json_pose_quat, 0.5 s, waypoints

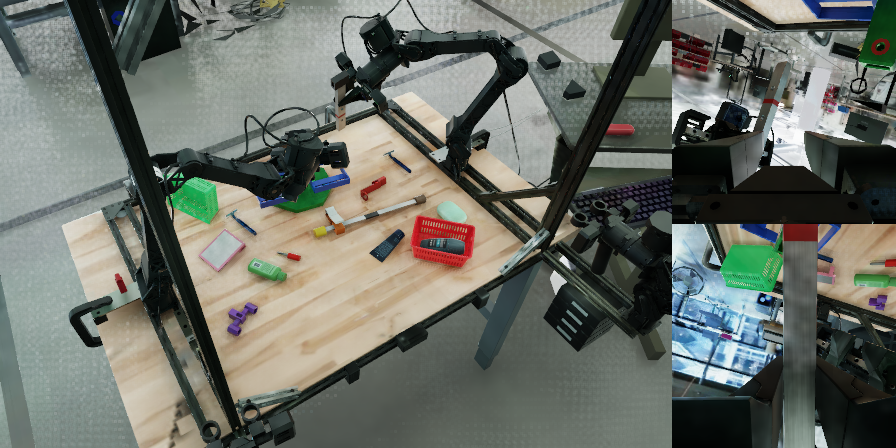R 153 -137 278, 3 89 -45, -95 -11 -28, 14. L 79 -30 229, 67 -72 -20, 67 69 -26, 34. Camera -791 462 1036, 57 -36 -74, -53 -85 0
{"right": {"position": [0.153, -0.137, 0.278], "rotation": [0.430, -0.680, 0.512, 0.301], "gripper": 0.014}, "left": {"position": [0.079, -0.030, 0.229], "rotation": [0.541, 0.209, 0.745, -0.330], "gripper": 0.034}}

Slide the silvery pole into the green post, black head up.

{"right": {"gripper": 0.000}, "left": {"position": [0.127, -0.082, 0.251], "rotation": [0.621, 0.391, 0.535, -0.419]}}
